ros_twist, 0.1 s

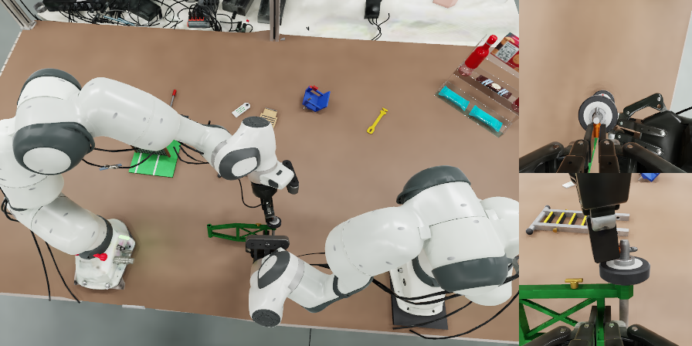R 54 -15 70, 71 3 -70, 4 -100 0, 9. L 98 -18 138, -46 -15 -87, -85 -22 48, 9. Camera -186 -4 1162, 39 2 -92, 8 -100 1

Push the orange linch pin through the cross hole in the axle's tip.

right_twist: {linear: {x: -0.005, y: 0.004, z: 0.000}, angular: {x: 0.00, y: 0.00, z: 0.00}}
right_gripper: {position: 0.000}
left_twist: {linear: {x: -0.001, y: 0.003, z: 0.005}, angular: {x: 0.00, y: 0.00, z: 0.00}}
left_gripper: {position: 0.002}
